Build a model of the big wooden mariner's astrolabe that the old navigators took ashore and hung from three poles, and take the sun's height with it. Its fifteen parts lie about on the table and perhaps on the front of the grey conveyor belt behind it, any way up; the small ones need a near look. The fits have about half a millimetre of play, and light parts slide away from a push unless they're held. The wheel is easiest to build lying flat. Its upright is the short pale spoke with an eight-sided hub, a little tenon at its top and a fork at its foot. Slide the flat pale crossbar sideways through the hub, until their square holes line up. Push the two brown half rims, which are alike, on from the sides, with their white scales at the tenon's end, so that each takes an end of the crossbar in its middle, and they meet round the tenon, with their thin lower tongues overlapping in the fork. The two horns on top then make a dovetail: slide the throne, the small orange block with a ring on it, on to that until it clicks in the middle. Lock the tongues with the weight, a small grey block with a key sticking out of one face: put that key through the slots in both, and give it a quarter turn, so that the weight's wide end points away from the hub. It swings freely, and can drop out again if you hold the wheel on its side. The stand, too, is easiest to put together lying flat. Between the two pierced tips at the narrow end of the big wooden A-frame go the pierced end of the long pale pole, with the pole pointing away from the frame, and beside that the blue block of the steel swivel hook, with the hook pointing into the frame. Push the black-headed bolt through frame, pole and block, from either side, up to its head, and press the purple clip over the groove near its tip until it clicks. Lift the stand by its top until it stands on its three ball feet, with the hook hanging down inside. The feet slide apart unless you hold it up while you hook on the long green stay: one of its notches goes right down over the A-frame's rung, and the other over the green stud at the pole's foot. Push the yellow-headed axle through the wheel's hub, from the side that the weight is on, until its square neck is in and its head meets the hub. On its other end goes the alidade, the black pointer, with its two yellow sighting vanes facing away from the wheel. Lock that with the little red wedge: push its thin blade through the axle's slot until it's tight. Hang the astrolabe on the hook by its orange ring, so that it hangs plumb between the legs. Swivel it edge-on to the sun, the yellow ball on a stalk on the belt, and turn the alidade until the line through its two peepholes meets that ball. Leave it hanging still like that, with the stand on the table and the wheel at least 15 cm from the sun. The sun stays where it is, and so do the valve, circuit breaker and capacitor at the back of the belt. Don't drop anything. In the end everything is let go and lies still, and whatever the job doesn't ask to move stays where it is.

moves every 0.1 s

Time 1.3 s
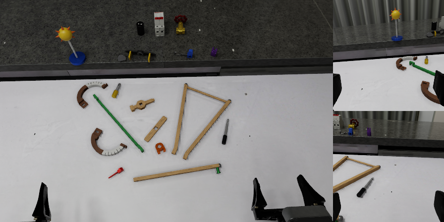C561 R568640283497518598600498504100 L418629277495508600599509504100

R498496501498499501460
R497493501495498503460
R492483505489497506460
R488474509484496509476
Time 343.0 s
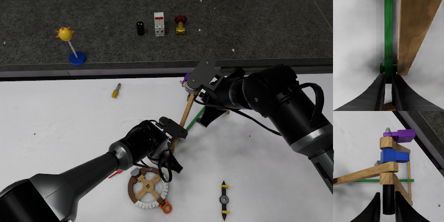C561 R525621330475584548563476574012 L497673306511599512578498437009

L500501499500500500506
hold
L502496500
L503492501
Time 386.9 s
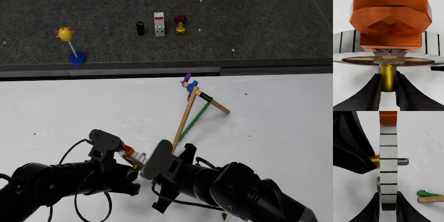C561 R494636287444577531551502586014 L480639288552580529581463455016

R501502497 L500499502
R501502498 L500499502
R501502498 L500499502
R501502498
R501502498
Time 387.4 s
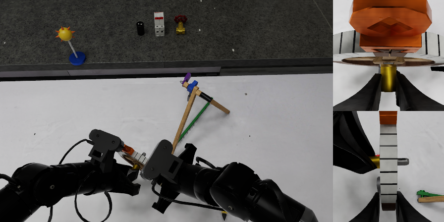C561 R494636287444577531551502586014 L480638288552580529582463455016

R501502498
R501502498
R501502499
R501502499
R501502499
R501502499
R501502499
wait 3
R501501500499500500514
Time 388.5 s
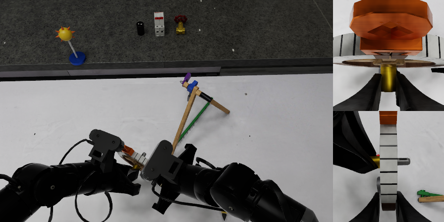C561 R494636287444577531551502586015 L480638288552580529582463455016

R501501500499500500511
R501501500499500500508
R501503502
R502503502
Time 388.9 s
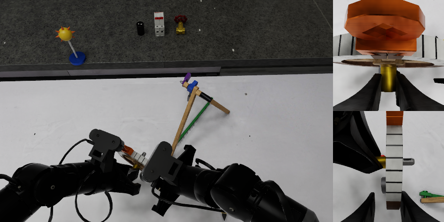C561 R493635286443576530550503587024 L480638288552580529582464455016

R502502502
R504498501
R507495499
R511487497501501499500
R514480495
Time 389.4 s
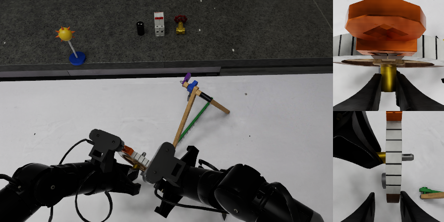C561 R495634285444577530550503587024 L480638288552580529582464455016

R513481496
R510484498
R506490502
R503494504
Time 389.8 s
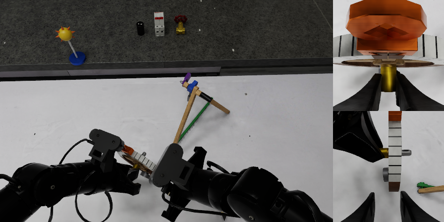C561 R498630283444577530550503587024 L480638288552580529582463455016

R502496505
R501496505
R501496505
R501496504
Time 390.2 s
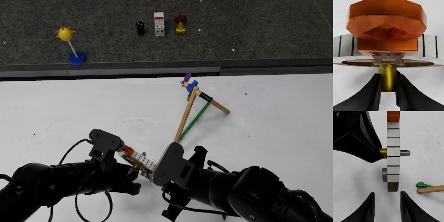C561 R498629283444577530550503587024 L480638288552580529582463455016

R500497503
R500498502
hold
hold
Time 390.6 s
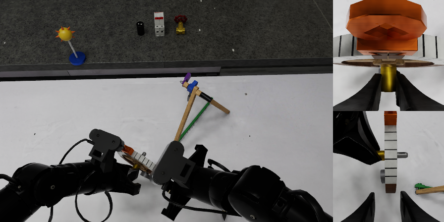C561 R498629284444577531551502586024 L480638288552580529582463455016

hold
hold
R508502502501500498540
R516504504502499496540
R528510504502497492540
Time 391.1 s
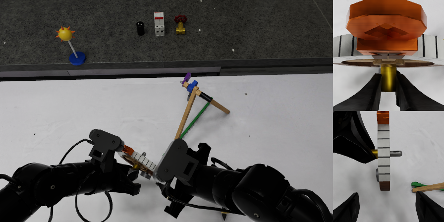C561 R501628286445577533552500586065 L480638288552580529582463455016

R536518503502495489540
R540522502501494487527
R539526498499494487510
R538528495497494488500
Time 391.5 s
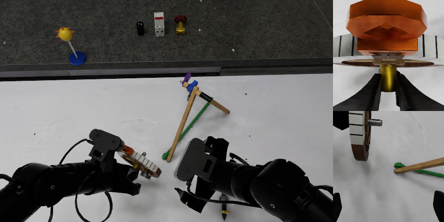C561 R514633288454582533547491588098 L480638288552580529582463455016

R538530494496493488500
R527523493496494491500
R526525490495493491500
R528529487493493491500
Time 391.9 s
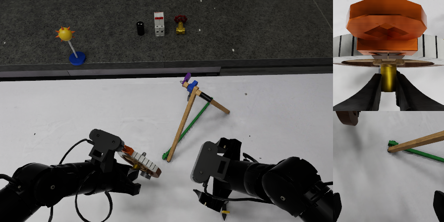C561 R524639288461587530541487590098 L480638288552580529582463455016

R533535484492493489500
R524528485493494492500
R523529482491493493500
R525532479490493493500
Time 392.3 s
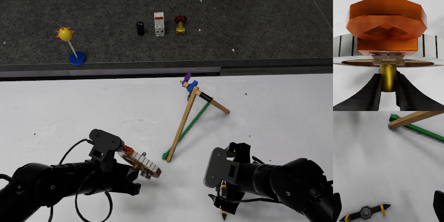C561 R533646287467591526536487593098 L480638288552580529582463455016

R527535476488492492500
R521530477489493494500
R517527477489493495500
R513526476488494496500
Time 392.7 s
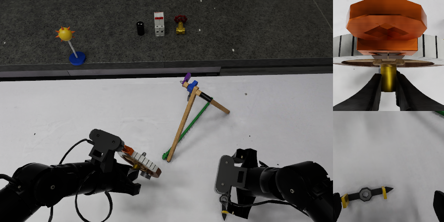C561 R540652284471594520530489595098 L480638288552580529582463455016

R512526475488494497500
R510524476488495498500
R508522477488495498500
R506520478488496498500
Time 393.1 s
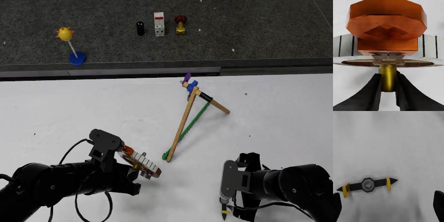C561 R544655282473595517526490596098 L480638288552580529582463455016

R504518479489497499500
R503518478488497499500
R503518477488496499500
R503518477488496499500
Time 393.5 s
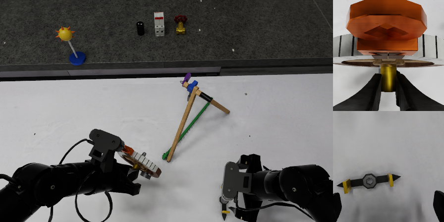C561 R545657281474595515525492596098 L480638288552580529582463455016

R503518476488496499500
R502517477488497499500
R501515478489498499500
R500513480489498500500
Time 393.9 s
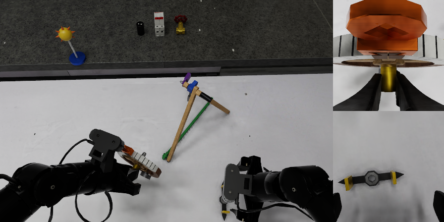C561 R546658280474596513524493597098 L480638288552580529582463455016

R500513480489498500500
R499512480490498500500
R499512480490498500500
R499510484492498500500
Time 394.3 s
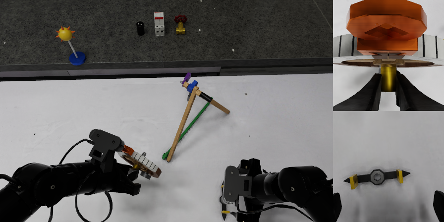C561 R546660278474596509524497597098 L480638288552580529582463455016

R499506489494498500500
R499503494497499500500
R500501497
R500501498
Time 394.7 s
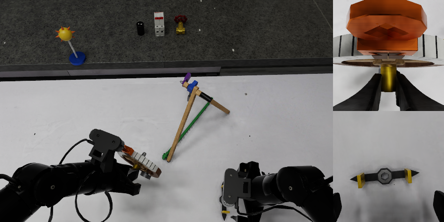C561 R546661276474596505523501597098 L480638288552580529582463455016

hold
hold
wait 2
R498506500500498500491
R496512499500496500491
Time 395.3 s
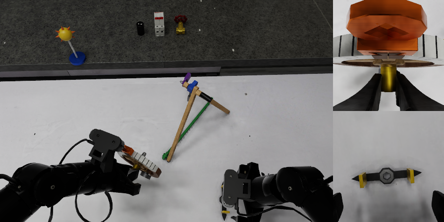C561 R546663275474597504522502598093 L480638288552580529582463455016

R494518500500494500500
R493520503501494500500
R494518504502495500500
R495513504502497500500
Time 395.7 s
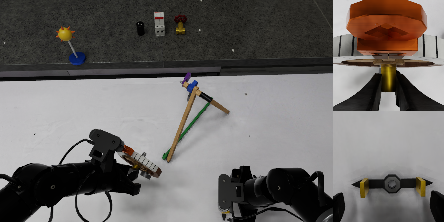C561 R544669274474597501515503599090 L480638288552580529582463455016

R496511504
R497509504
R498509504
R498509503
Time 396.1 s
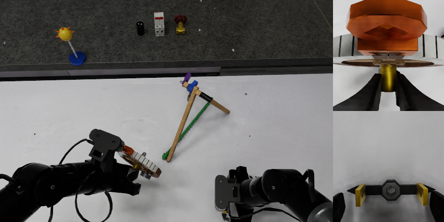C561 R543672275474597501515503599090 L480638288552580529582463455016

R498508503
R498507503
R498506503
R499504503
